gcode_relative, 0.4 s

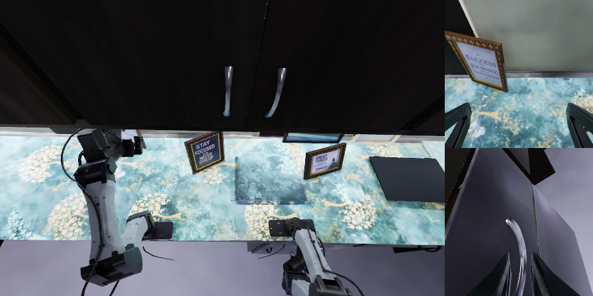R -86 -426 90, 37 -81 -46, -77 1 -64, 24. L 276 351 496, 84 -1 -54, -2 -100 -1, 98. Camera -158 13 1112, 53 -3 -85, -2 -100 2

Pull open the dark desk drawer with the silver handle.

T1 G91 G1 X0.4 Y0.3 Z0.0 A0.0 B0.0 C0.0 S24.4
